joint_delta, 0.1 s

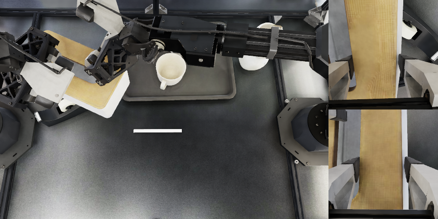R joints -13 24 -12 3 33 16, 136 147 206, 13 71 -69, 88 -41 -26, 48. L joints 14 -28 36 11 76 37, 90 239 203, 19 -9 -98, -88 43 -22, 49. Camera -127 -1 691, 28 -3 -96, -1 -100 2

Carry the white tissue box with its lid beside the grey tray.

R499509493357502681456 L624519497469456716458
